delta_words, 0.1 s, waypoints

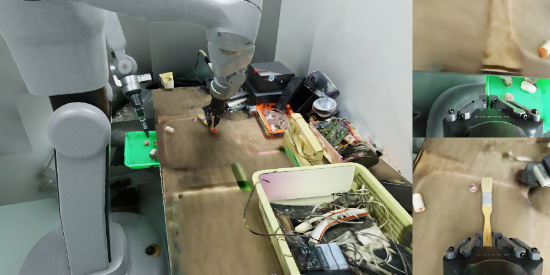R 18 575 983, -15 91 38, 92 -1 39, 17. L -239 658 1054, 32 80 -50, 16 -57 -81, 5. Camera 600, 0 54 84, 100 0 0

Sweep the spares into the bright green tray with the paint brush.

R left 70 near 40 tipaway 1 tipleft 1 close 17 L left 2 away 14 tipaway 0 close 5
